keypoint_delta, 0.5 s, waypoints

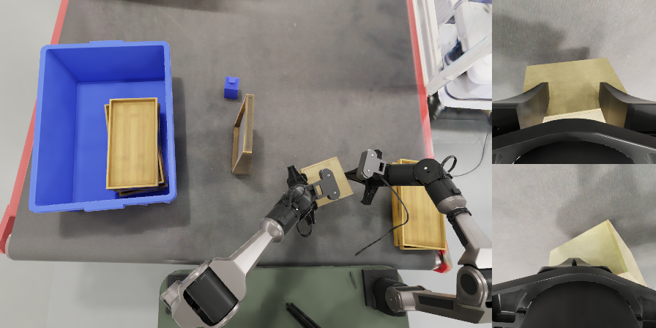R 377 833 190, -50 86 13, -29 -3 -96, 0. L 238 834 142, 35 89 29, -35 -16 92, 53. Camera 952, 8 96 25, 100 -8 0

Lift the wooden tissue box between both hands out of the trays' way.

R446507438482492480484489480 L465494452505496506503501496
